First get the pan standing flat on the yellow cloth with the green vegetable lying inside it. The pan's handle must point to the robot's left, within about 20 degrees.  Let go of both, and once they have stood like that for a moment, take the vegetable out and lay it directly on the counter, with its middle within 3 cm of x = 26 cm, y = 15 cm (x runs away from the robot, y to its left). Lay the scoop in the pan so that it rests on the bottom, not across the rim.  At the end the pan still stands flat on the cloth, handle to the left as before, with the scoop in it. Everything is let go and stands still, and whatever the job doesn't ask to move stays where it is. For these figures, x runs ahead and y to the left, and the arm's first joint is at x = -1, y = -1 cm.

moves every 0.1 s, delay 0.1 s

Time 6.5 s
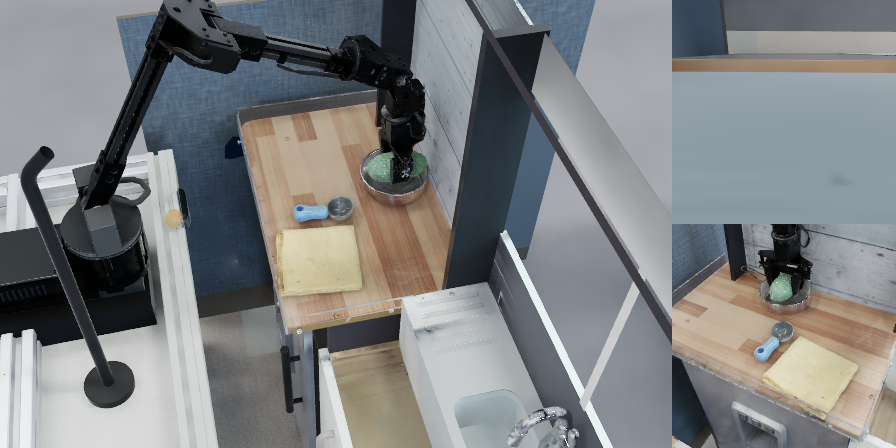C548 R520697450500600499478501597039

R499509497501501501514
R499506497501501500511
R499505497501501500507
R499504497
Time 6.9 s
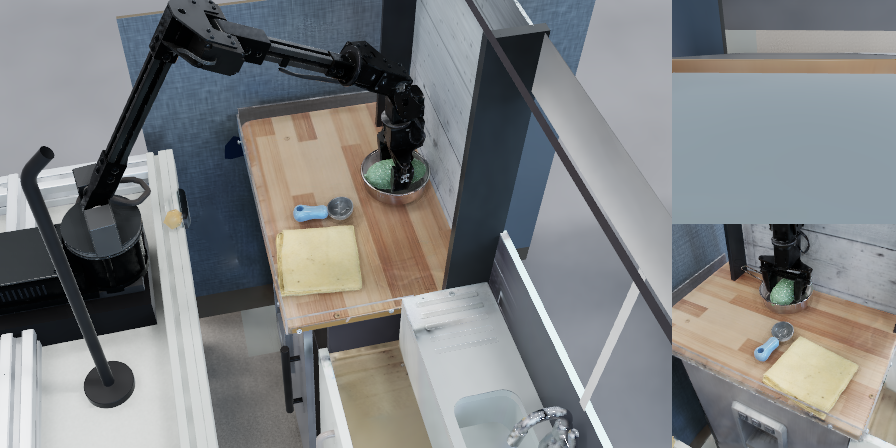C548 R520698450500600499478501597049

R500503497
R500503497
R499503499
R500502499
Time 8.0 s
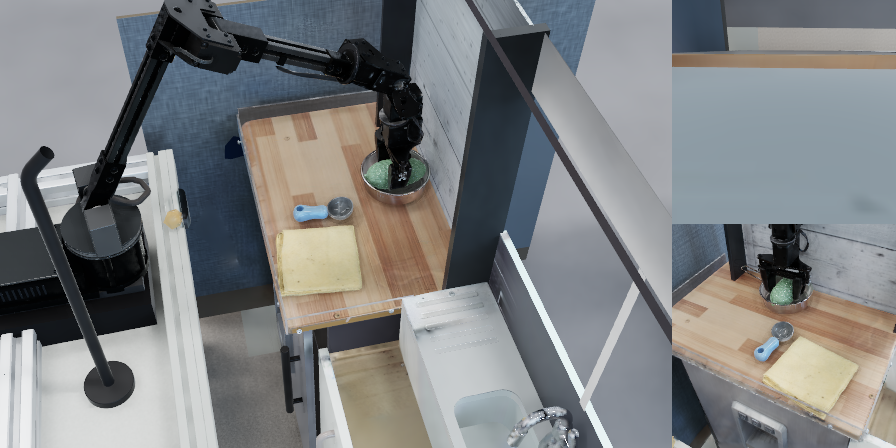C548 R519693450501600501477500597049

R468473480499506500495
R456488474500510499495
R453495472500511499494
R456495472500511498500
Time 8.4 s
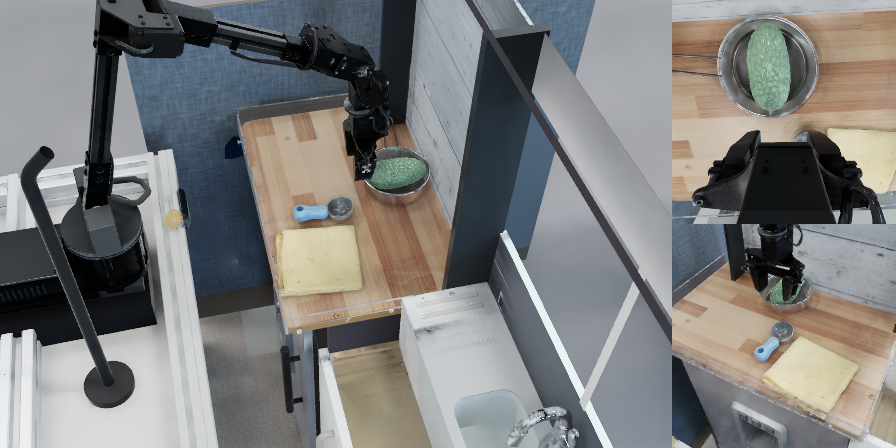C548 R503687441499600500487500599044

R466504479500508498500
R476514485500506499500
R487518492500504501500
R495518496
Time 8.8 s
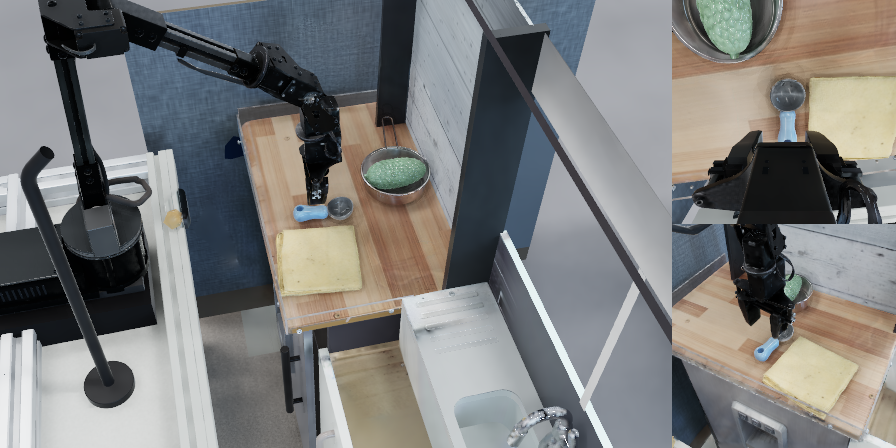C548 R492691435500600500493500600042

R499510498
R498504498
hold
hold
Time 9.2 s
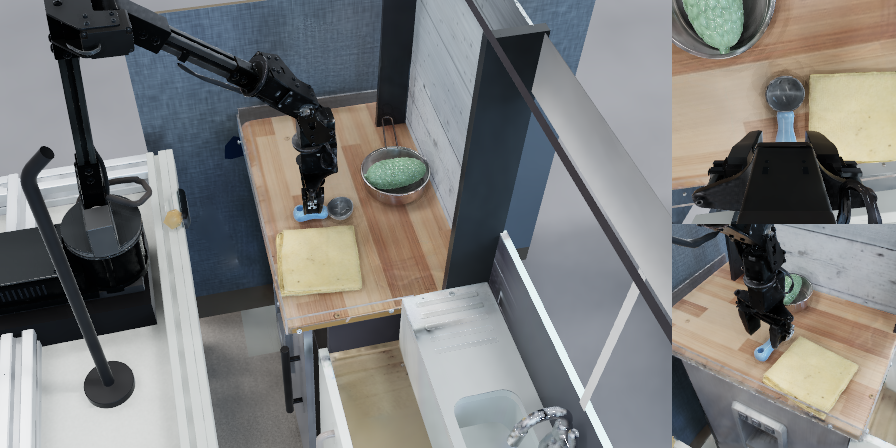C548 R492694435501600500494500600042

hold
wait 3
R500507499
R501514499
R500517499
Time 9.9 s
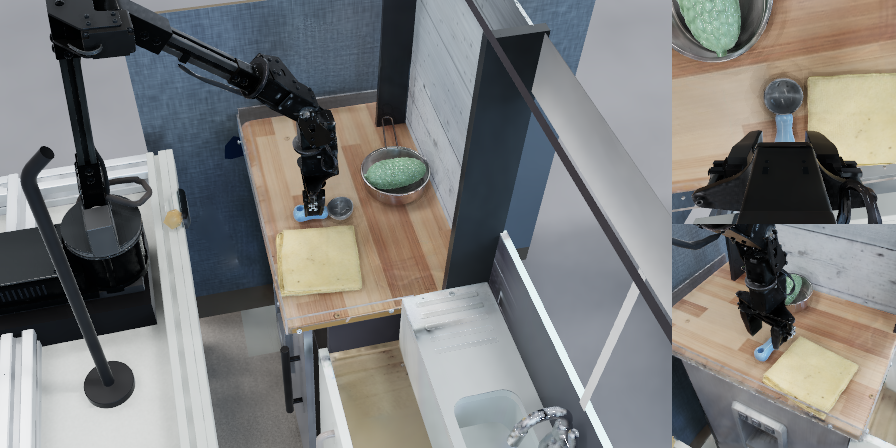C548 R493696435501600501495499600042

R499516499
R499511500
R499507500
R499503500499499501466
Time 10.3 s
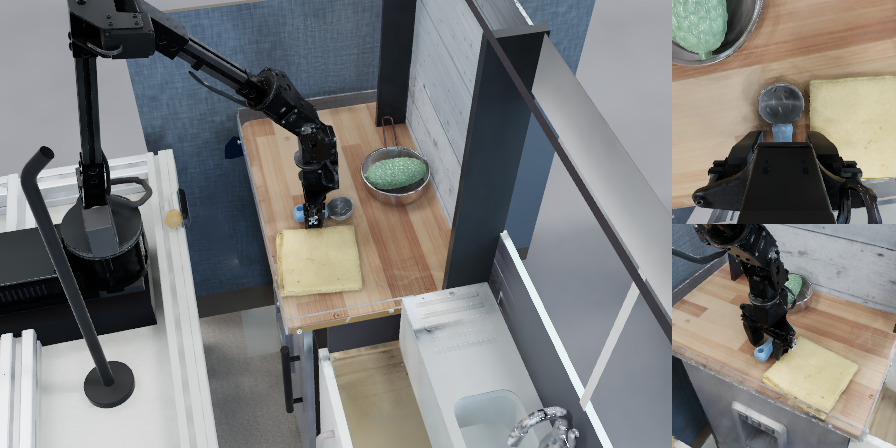C548 R493701435501600501496499600042

R500501500499499501466
R500501500500499500480
R500500501500499500489
R499500500500499501489
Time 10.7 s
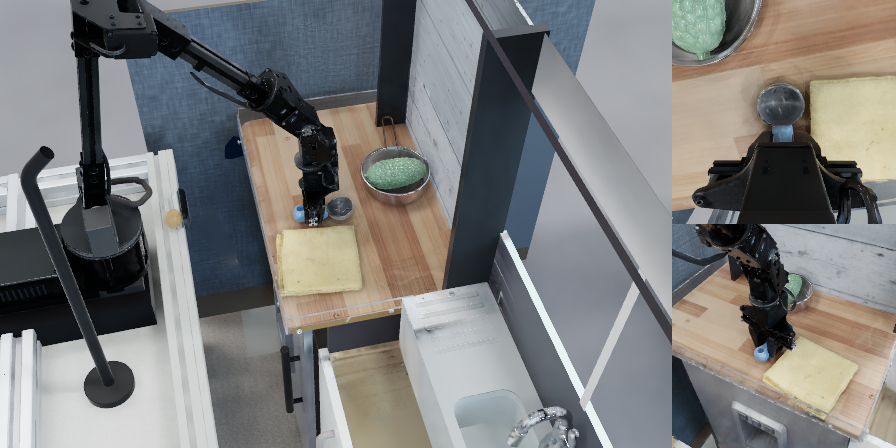C548 R493701435501600501496499600020

R500500500500499500489
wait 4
R505488501500500498490
R510477501500500496490
R523476494500500498490
R537476487500499498490
R547486478
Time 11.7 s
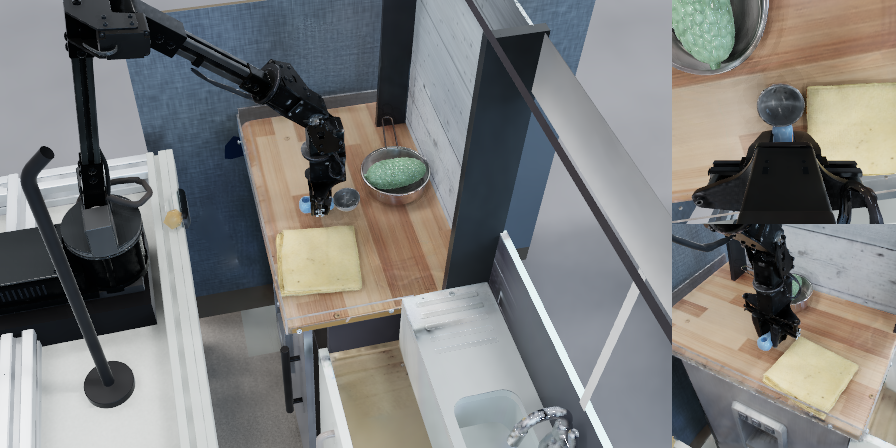C548 R499693433501600501495499600020

R550495475
R544501477
R538501481
R526504487
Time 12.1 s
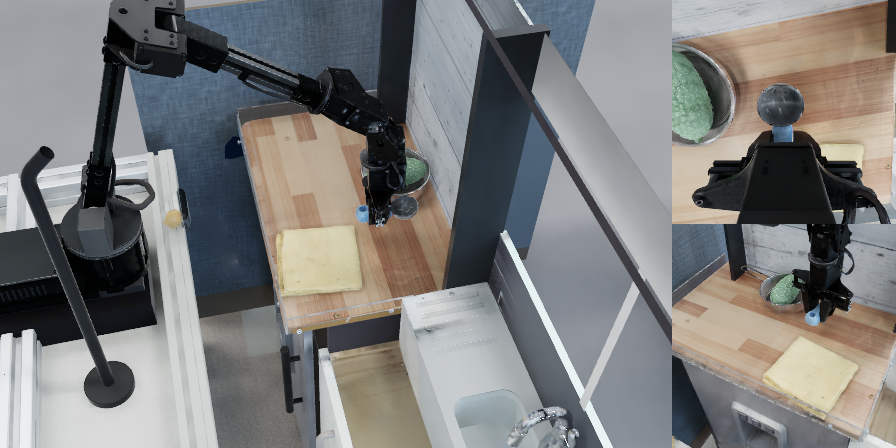C548 R517693425502600501496499600020

R517506491
R508503495
R504499498
R502497499
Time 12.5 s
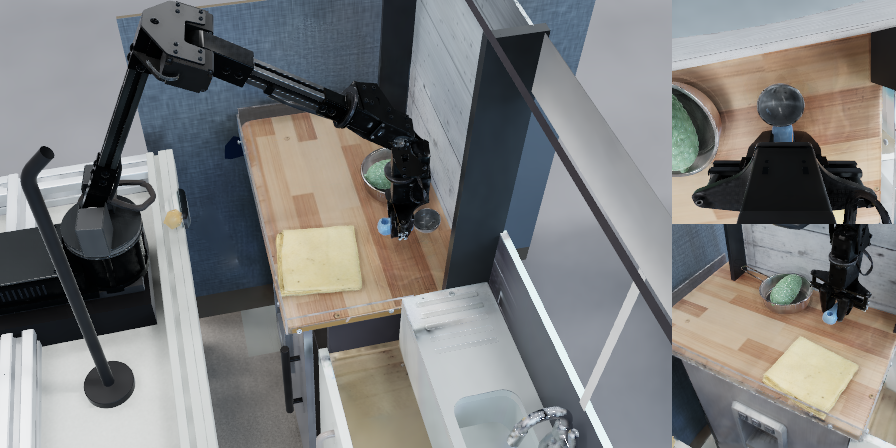C548 R521695423502600501496499600020

R502497499
R502497499
R502497499
R501497499
R501498499
hold
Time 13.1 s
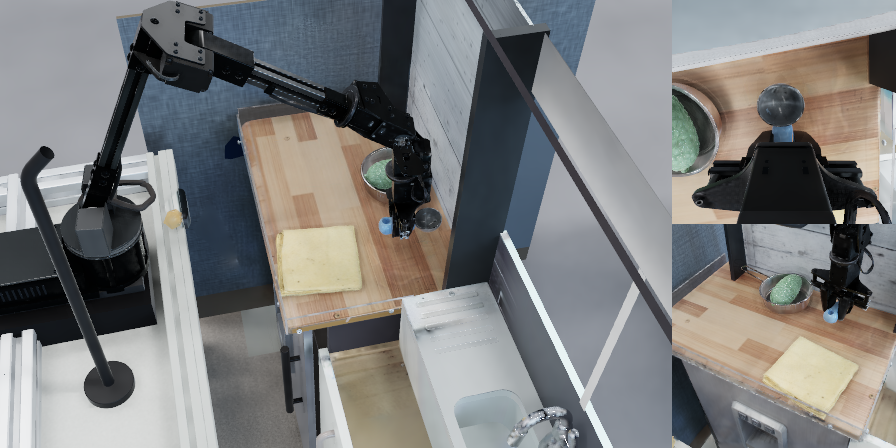C548 R521695423502600501496500600020

hold
R497508502500499501490
R492516504500499503490
R493518504
R497517503
R497514504
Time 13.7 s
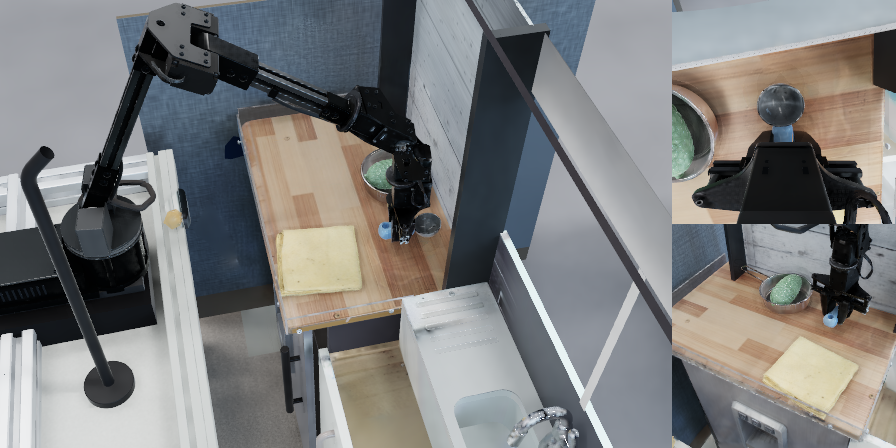C548 R521698423501600500496500600020

R497510504
R497507504500499500514
R497505503500499500514
R496505504501499501509
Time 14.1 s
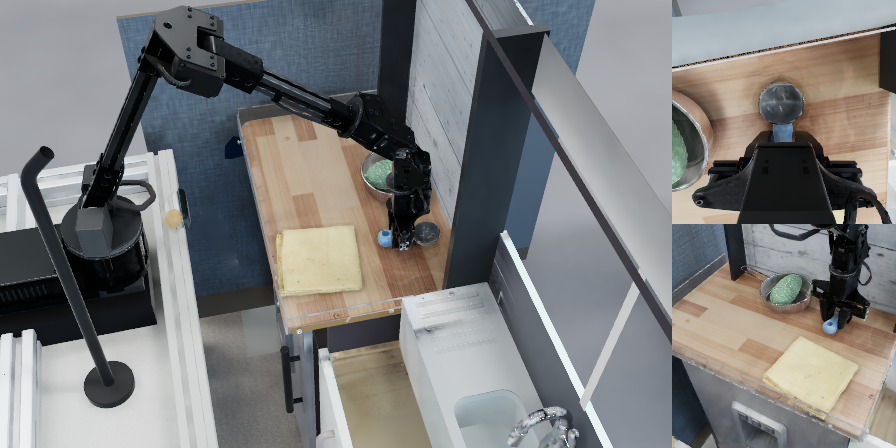C548 R521700423501600500496500600031

R497504504
R498503503
R497504503
R498503502
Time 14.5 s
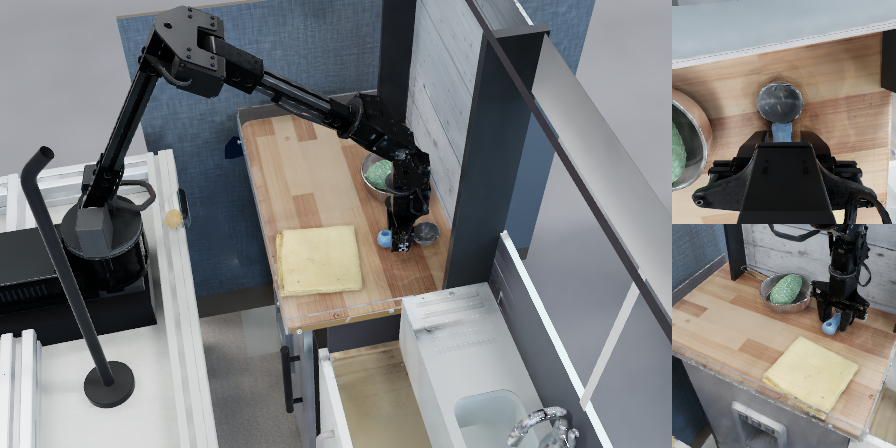C548 R521700423500600500495500600032

R499502502
hold
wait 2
R504484500502501498500
R509468499504502496500
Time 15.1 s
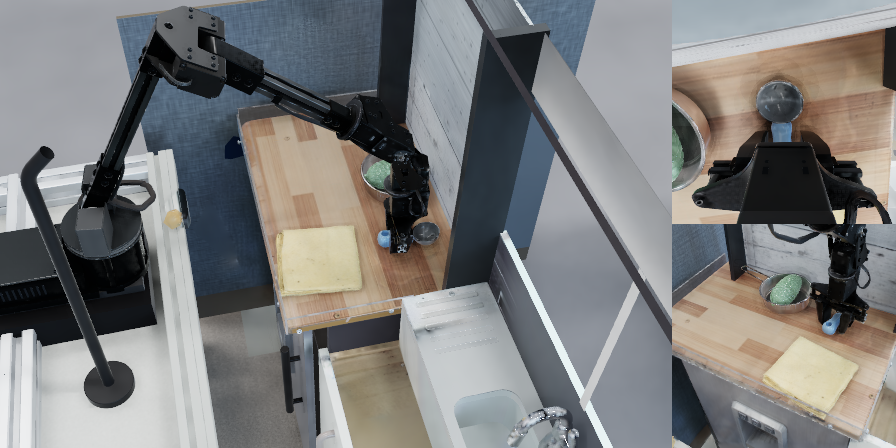C548 R520701423500600500495500600032

R510462514506497497495
R510460528506492498495
R510478535505490499491
R508496541505488501493
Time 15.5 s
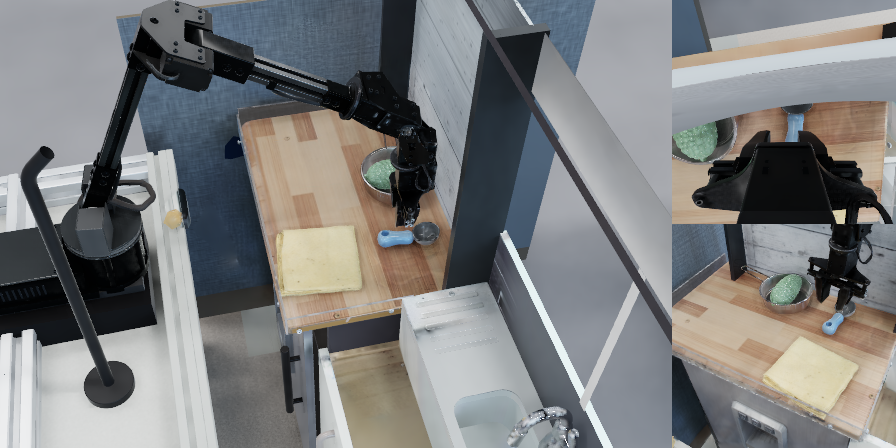C548 R523689430501600507488493599025

R506502533503490501493
R505508522501493500500
R503503512501496500500
R501498506
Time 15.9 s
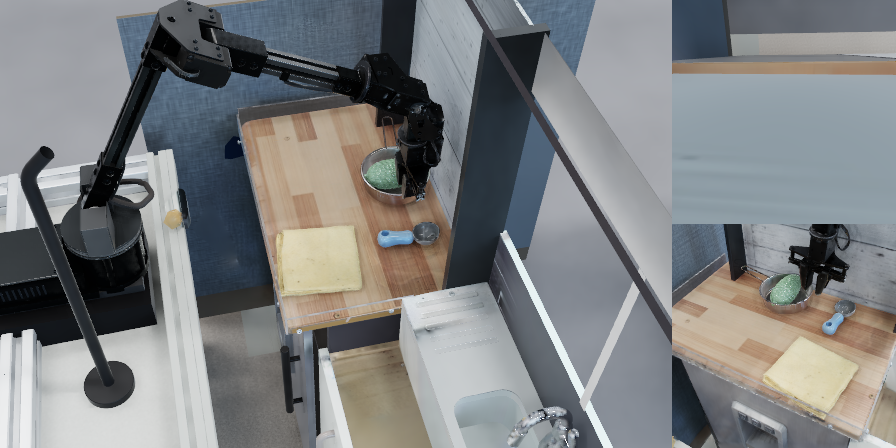C548 R524692438499600509478491597018

R502496504
R502496504
R502496504
R502496504
R500497503
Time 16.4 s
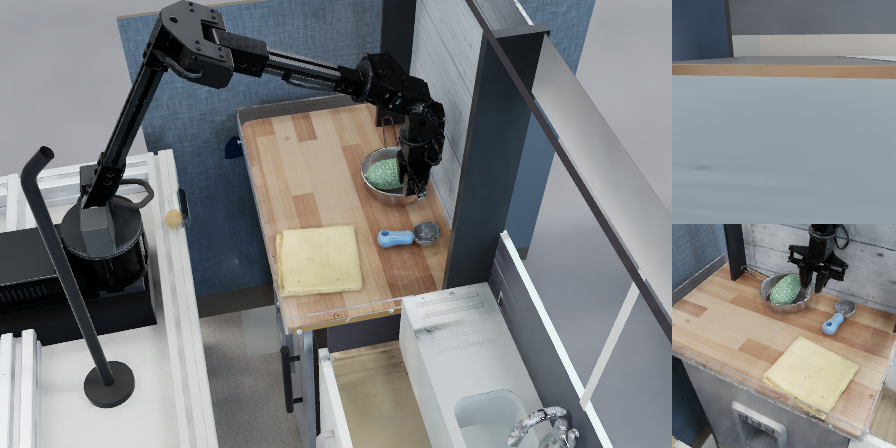C548 R525691439500600510478490597018

R500499502
hold
hold
hold
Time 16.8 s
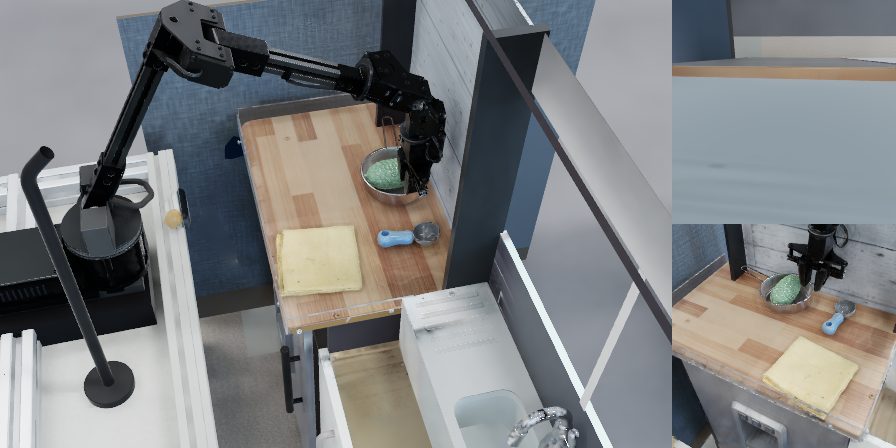C548 R525691439500599510478490597018

hold
R495509500499500501500
R491519500499499503500
R492522500
R496522500
R498516499
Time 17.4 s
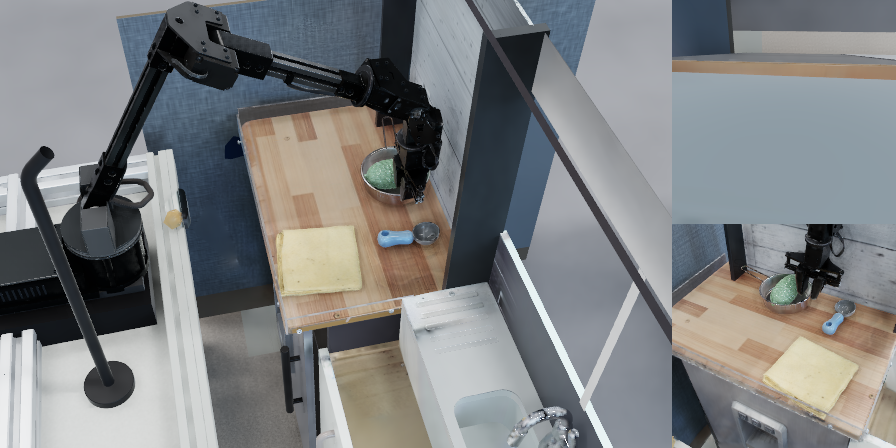C548 R524696440498600510477490597018

R498510499
R498506499500501500481
R499504499500501499481
R499503499500500499494
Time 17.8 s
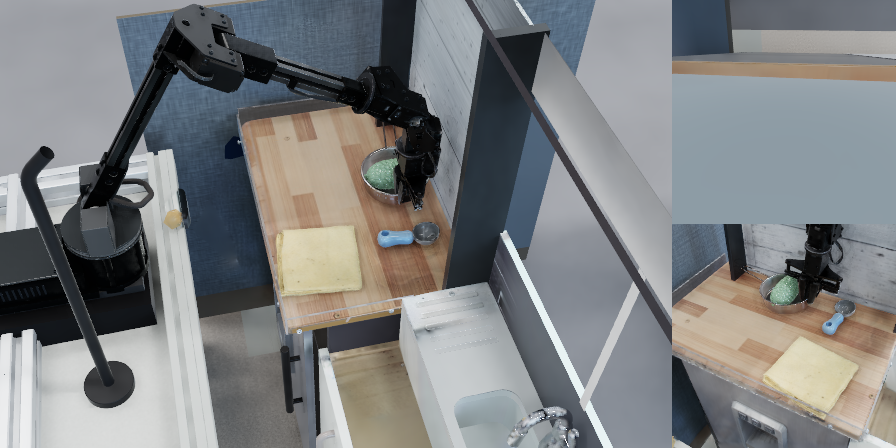C548 R524698440497599510477490597006

R498504499499500500494
R499504499499501500494
R499503499
R499503499
R499503499
